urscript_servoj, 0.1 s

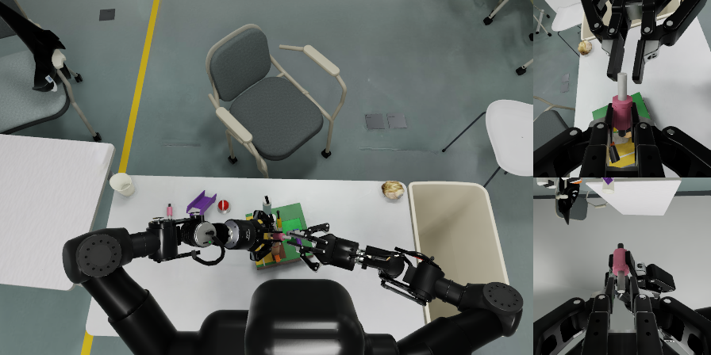R joints 47 -55 16 117 -118 -14 12, 286 -25 385, 26 95 -16, -97 25 -6, 21. L joints -130 36 39 -118 -85 2 12, 299 17 364, 19 -70 -69, -95 3 -30, 20. Camera 28 29 1372, 41 3 -91, 6 -100 0
servoj([0.8245, -0.9607, 0.2826, 2.0362, -2.0666, -0.2441, 0.2070]) # right
rq_move(194) # right
servoj([-2.2616, 0.6347, 0.6737, -2.0577, -1.4808, 0.0290, 0.2011]) # left
rq_move(197) # left

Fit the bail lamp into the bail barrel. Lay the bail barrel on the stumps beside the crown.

servoj([0.7942, -1.0734, 0.2894, 2.0526, -2.0427, -0.3116, 0.2776]) # right
rq_move(193) # right
servoj([-2.2560, 0.6352, 0.6803, -2.0545, -1.4694, 0.0237, 0.2018]) # left
rq_move(255) # left
